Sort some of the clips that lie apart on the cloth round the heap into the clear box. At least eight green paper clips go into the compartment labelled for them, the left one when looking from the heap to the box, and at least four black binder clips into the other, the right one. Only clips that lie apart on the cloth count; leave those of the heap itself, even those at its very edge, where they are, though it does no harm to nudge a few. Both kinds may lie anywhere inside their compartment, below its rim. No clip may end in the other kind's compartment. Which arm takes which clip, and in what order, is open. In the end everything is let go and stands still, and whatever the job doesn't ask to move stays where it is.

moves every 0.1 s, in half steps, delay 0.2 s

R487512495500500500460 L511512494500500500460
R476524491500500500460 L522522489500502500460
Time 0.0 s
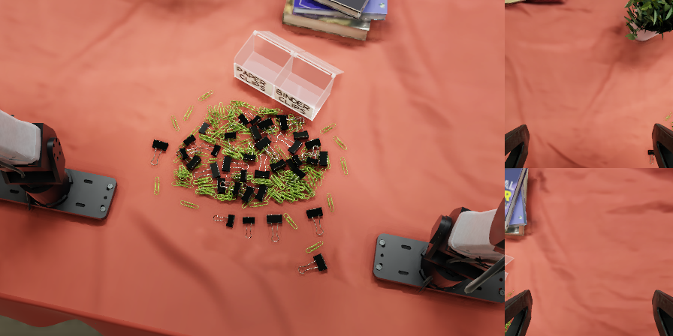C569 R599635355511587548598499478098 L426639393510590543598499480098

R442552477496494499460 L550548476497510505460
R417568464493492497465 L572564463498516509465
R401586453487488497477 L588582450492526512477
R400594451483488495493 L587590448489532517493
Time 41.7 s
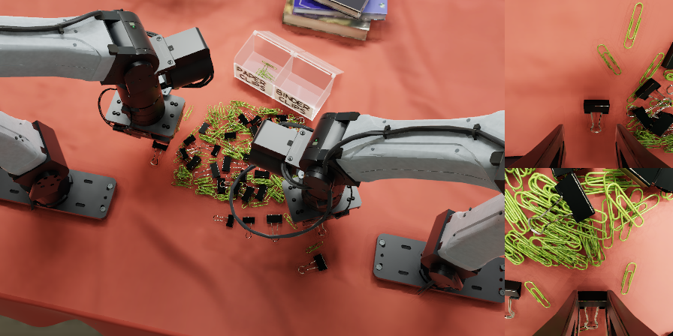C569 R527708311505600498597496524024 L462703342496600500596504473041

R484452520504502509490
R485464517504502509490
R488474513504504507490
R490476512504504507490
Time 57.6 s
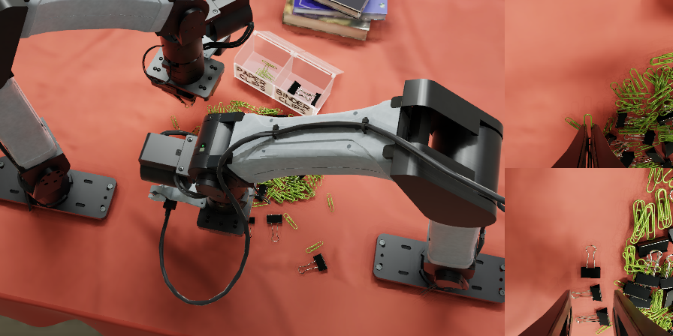C569 R494703309501600500521500598035 L477701358497600498591502459005

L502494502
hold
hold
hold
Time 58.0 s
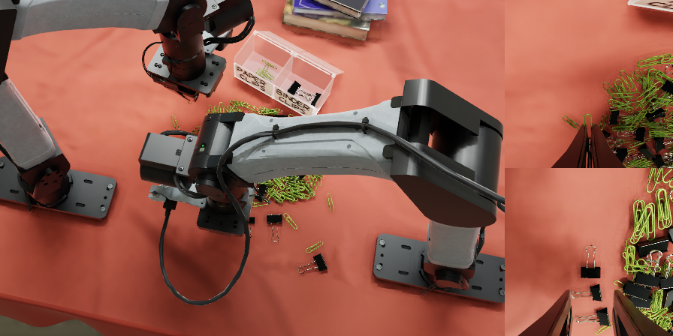C569 R494703309501600500521500598035 L478700358499600500591500459005

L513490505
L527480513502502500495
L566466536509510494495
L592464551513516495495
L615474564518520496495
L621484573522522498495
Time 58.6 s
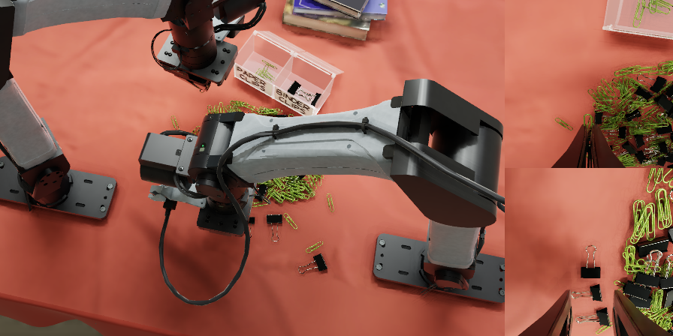C569 R494703309501600500521500598035 L488692363505600503590497457005

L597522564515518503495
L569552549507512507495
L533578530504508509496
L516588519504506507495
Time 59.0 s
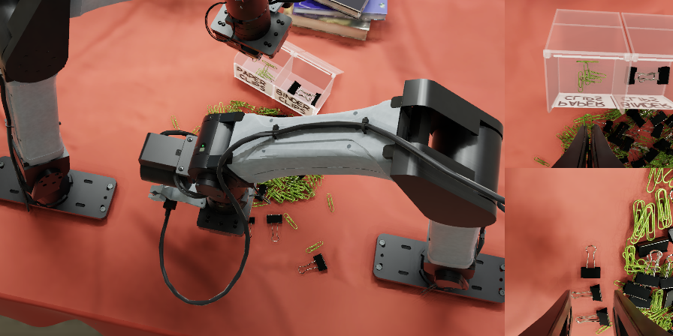C569 R494703309501600500521500598035 L507692373509599510586497450005

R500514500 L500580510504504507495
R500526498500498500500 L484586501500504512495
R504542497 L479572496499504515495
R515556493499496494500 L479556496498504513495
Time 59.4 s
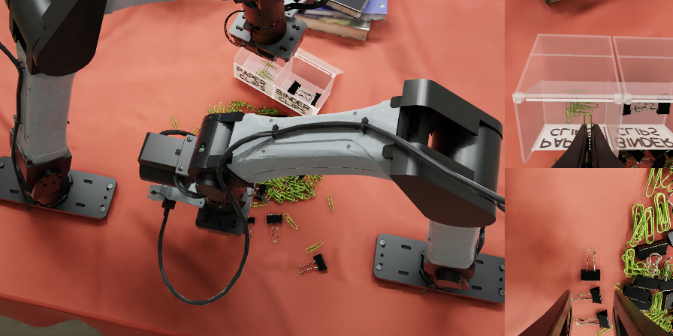C569 R492704309499600501521499598035 L511698375512598513586496449005

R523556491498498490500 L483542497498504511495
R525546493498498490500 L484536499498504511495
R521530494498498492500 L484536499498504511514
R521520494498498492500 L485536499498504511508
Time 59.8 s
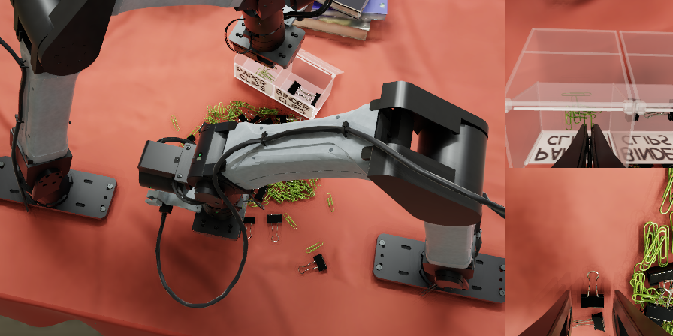C569 R491710309499600501520499598035 L510701375511599512586497449005

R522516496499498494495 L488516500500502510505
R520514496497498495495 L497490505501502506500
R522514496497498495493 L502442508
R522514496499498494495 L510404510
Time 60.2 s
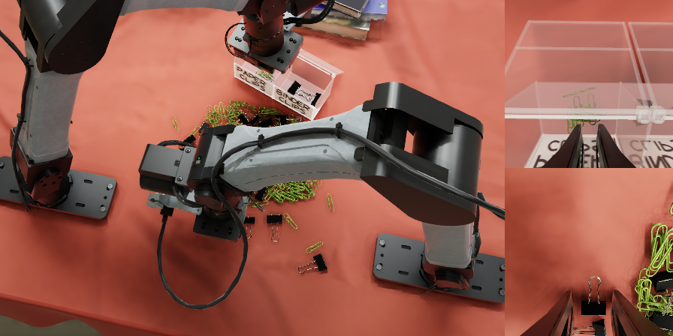C569 R491711309499600501520500598030 L508703374505599510585501448013

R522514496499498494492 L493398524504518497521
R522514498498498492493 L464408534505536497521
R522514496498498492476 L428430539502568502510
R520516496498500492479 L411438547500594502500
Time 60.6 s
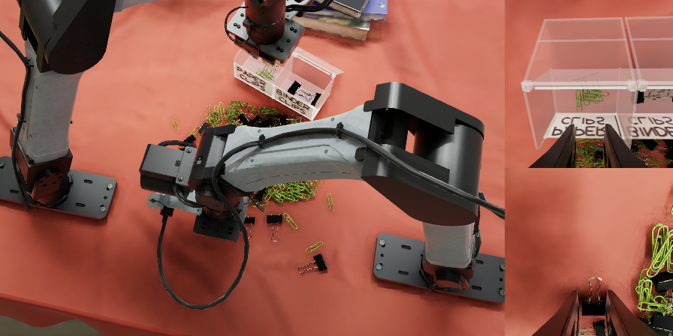C569 R491711309498600501520500598020 L504693376502600509579504439034

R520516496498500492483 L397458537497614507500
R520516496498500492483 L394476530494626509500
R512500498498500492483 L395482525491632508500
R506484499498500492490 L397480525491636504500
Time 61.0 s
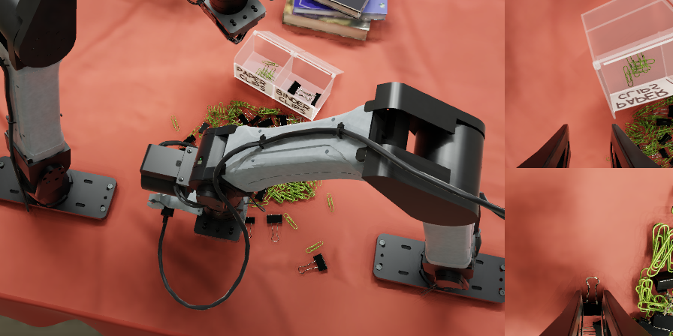C569 R491711309498600501519500598018 L489689383500600507547506412034

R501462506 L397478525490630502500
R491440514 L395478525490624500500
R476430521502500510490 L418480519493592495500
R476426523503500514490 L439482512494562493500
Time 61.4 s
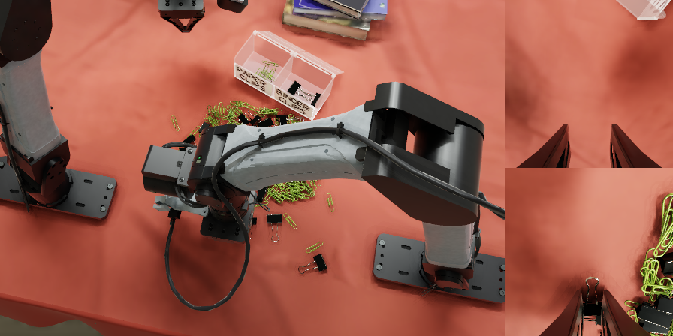C569 R495709308507600499519500598018 L471689389496600501489501401034

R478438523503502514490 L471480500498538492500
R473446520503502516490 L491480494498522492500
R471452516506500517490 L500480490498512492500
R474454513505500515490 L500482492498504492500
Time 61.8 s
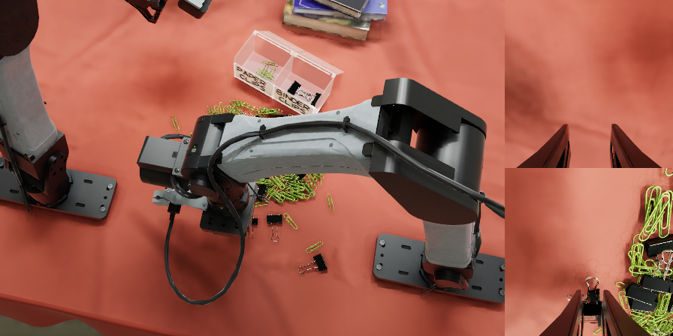C569 R495706309508600498518500598018 L463689392496600500464498407034

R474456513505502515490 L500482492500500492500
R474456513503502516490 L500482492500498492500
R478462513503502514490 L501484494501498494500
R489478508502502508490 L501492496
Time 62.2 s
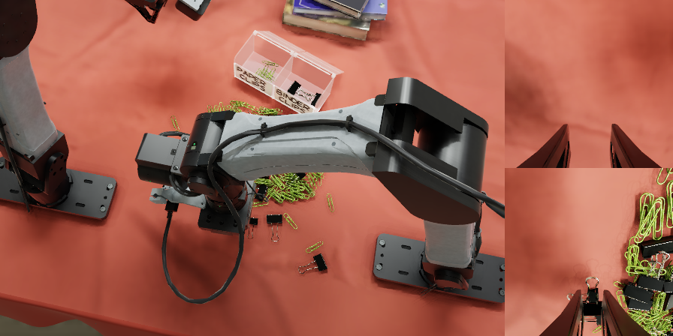C569 R493702310503600499518500598018 L463687392498600500462499407034

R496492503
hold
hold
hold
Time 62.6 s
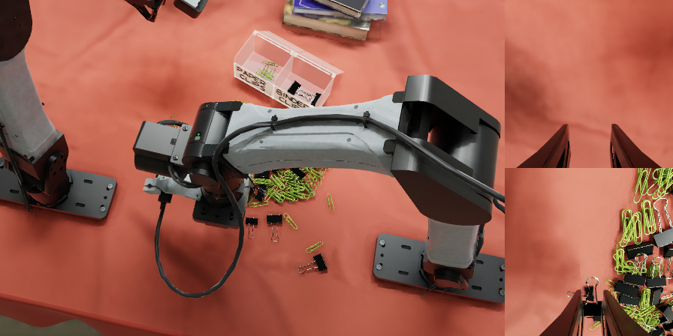C569 R492700311501600500519500598018 L463687391499600500462499407034

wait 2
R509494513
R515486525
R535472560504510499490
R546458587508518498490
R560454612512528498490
